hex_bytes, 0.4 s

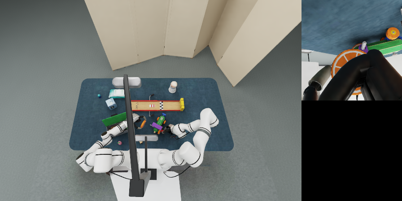R 81 1216 270, -91 42 -2, 34 76 56, 22, tips -17 97 116, -34 121 143, -32 80 87, -42 81 67, -56 83 55. L -93 1153 323, 76 56 -34, 51 -17 85, 72, tips -2 82 133, 11 148 146, 18 80 84, 35 78 77, 50 82 63. Camera 1260, -2 90 43, 100 2 0

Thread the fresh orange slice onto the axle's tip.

800800800800800800F718008008008008008008008008008008008008008008009D0917A597ED7AE7CE562800800800800800800800800800800800800800800800
